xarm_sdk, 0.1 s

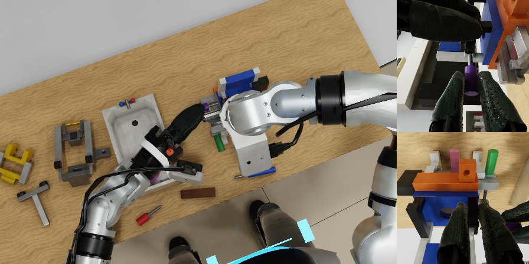R 282 -65 160, 26 -2 -97, 7 100 0, 10. L 315 -17 157, 42 -91 1, 0 -1 -100, 12. Camera 85 78 951, 24 -10 -97, -38 -92 0
right.set_servo_cartesian([282.4, -65.3, 160.2, -179.8, 15.0, 175.8])
right.set_gripper_position(110)
left.set_servo_cartesian([315.1, -16.6, 157.1, -89.4, -0.1, -155.1])
left.set_gripper_position(143)

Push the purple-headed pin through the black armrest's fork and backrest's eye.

right.set_servo_cartesian([282.4, -65.3, 160.3, -179.7, 15.0, 175.9])
right.set_gripper_position(0)
left.set_servo_cartesian([315.0, -19.7, 157.1, -89.4, 0.0, -155.3])
left.set_gripper_position(0)
